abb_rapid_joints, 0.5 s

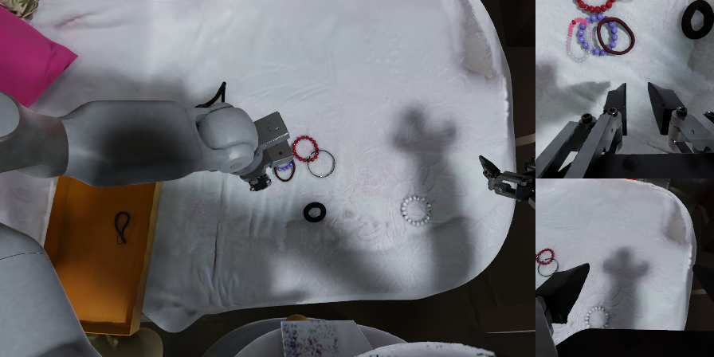R joints -104 45 56 126 45 -36 -7, 415 -344 275, 78 19 -60, 24 -97 1, 98. L joints -23 -59 94 -96 -81 40 -3, 422 72 95, 8 -20 -98, -92 -40 1, 24. Camera 100 64 1099, 31 0 -95, 0 -100 0
T_ROB_R: MoveAbsJ [-103.6,44.6,55.8,125.8,45.3,-35.6,-6.5], vmax, fine, tool0;
T_ROB_R: g_MoveTo 98.4;
T_ROB_L: MoveAbsJ [-22.6,-59.0,94.3,-96.1,-80.6,39.8,-2.7], vmax, fine, tool0;
T_ROB_L: g_MoveTo 24.5;

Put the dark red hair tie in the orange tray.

T_ROB_L: MoveAbsJ [-25.2,-64.9,98.3,-92.0,-80.2,36.8,1.7], vmax, fine, tool0;
